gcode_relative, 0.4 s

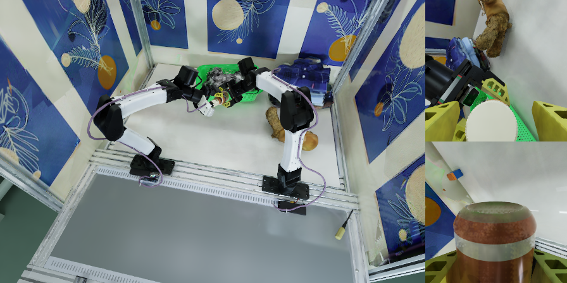R 313 42 204, -2 76 -65, -47 -58 -66, 52. L 238 47 244, 32 -77 -55, -42 40 -81, 66. Camera -502 -85 981, 58 12 -81, 20 -98 0

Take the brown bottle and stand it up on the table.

T1 G91 G1 X0.0 Y0.0 Z0.0 A0.0 B0.0 C0.0 S11.8
T2 G91 G1 X-0.1 Y0.1 Z-0.7 A0.0 B-0.1 C0.0 S65.9
